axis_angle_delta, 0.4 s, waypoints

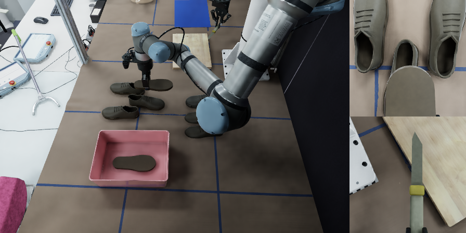R 153 -251 102, 12 23 -97, 88 -47 0, 17. L 552 305 136, -1 7 -100, 1 -100 -7, 63. Camera 382 1123 1031, 2 -57 -82, -100 -3 -1

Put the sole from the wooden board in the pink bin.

right position: 0.0 0.0 0.0; gripper: 0.0
left position: 1.9 17.2 6.8; rotation: -0.95 0.11 0.29 2.5; gripper: 2.3
